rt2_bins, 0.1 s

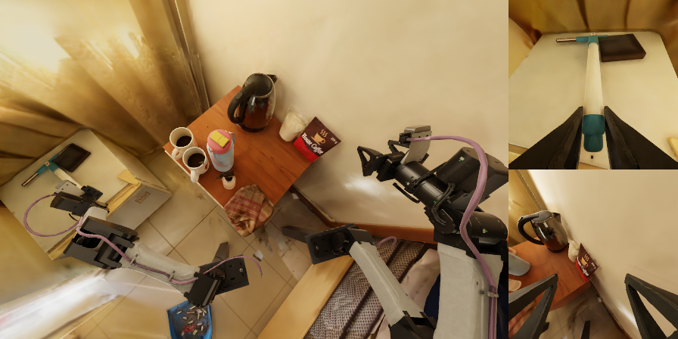R 268 -278 319, 83 -2 -56, -2 -100 1, 90. L 428 743 -129, 56 57 -61, 67 -74 -8, 27. Camera 183 134 743, 21 -16 -96, -23 -97 11

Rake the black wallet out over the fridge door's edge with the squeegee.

0 128 128 128 128 128 128 0 123 127 128 128 128 124 255
